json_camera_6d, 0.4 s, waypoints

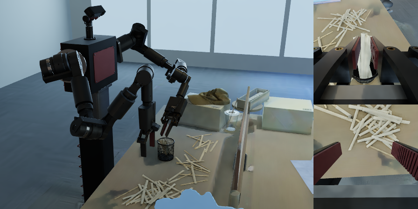R -37 203 1497, 1 93 36, -36 34 -87, 86. L 40 145 1765, -36 78 -50, -90 -15 41, 19. Camera 885, 0 -94 -34
{"right": {"position": [-0.037, 0.203, 1.497], "rotation": [0.934, 0.120, -0.335, -0.356, 0.340, -0.870], "gripper": 0.086}, "left": {"position": [0.040, 0.145, 1.765], "rotation": [-0.244, -0.602, -0.760, -0.899, -0.153, 0.410], "gripper": 0.019}}

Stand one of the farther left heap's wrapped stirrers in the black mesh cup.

{"right": {"position": [-0.037, 0.203, 1.497], "rotation": [0.934, 0.120, -0.336, -0.357, 0.340, -0.870], "gripper": 0.086}, "left": {"position": [0.079, 0.078, 1.784], "rotation": [-0.436, -0.385, -0.813, -0.844, -0.139, 0.518], "gripper": 0.041}}
